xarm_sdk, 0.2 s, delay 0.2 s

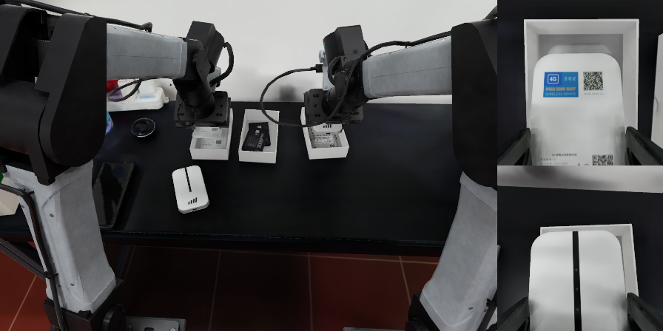R 456 -122 73, 58 9 -81, 12 -99 -3, 62. L 431 132 62, 38 0 -92, 0 -100 0, 62. Camera -89 0 563, 63 6 -78, 5 -100 -3
right.set_servo_cartesian([455.6, -121.6, 73.0, -178.1, -35.8, 5.7])
right.set_gripper_position(541)
left.set_servo_cartesian([430.6, 132.3, 62.4, -180.0, -22.4, 0.2])
left.set_gripper_position(535)

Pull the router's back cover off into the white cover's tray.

right.set_servo_cartesian([451.4, -127.4, 66.4, -179.8, -33.0, 6.5])
right.set_gripper_position(188)
left.set_servo_cartesian([436.5, 129.4, 57.6, -180.3, -23.1, 0.2])
left.set_gripper_position(666)
